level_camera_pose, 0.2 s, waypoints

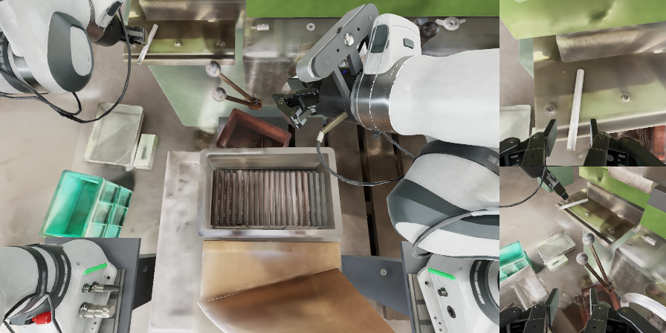R 58 427 269, -54 69 48, 67 1 74, 40. L -300 540 493, 8 86 51, 99 0 -16, 42. Camera 723, -2 96 29, 100 2 0
R515607317446569548567501574040 L425635373508586551599500484042

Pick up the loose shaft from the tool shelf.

R514606318445568548566500575039
